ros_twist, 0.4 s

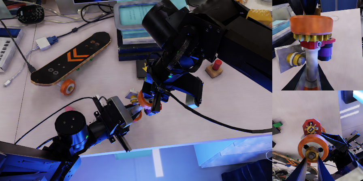R 318 -36 162, 6 33 -94, -94 33 5, 17. L 313 -4 76, 48 -85 -19, -87 -45 -19, 18. Camera 77 17 605, 49 -5 -87, -11 -99 0

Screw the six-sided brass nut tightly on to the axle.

right_twist: {linear: {x: 0.003, y: 0.002, z: 0.002}, angular: {x: 0.01, y: -0.01, z: 0.00}}
right_gripper: {position: 0.032}
left_twist: {linear: {x: -0.003, y: -0.002, z: 0.000}, angular: {x: 0.00, y: 0.00, z: -0.02}}
left_gripper: {position: 0.000}
